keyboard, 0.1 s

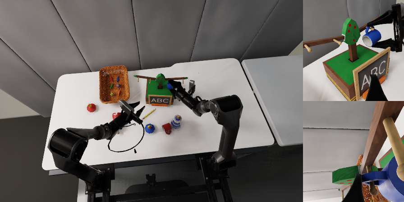R 106 834 543, -59 19 78, 15 98 -13, 66. L -66 789 389, 65 22 73, 73 6 -68, 32. Camera 982, -1 88 47, 100 1 0

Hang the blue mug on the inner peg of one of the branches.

R> d1 z13 L> d8 f4 s1 e1 z8
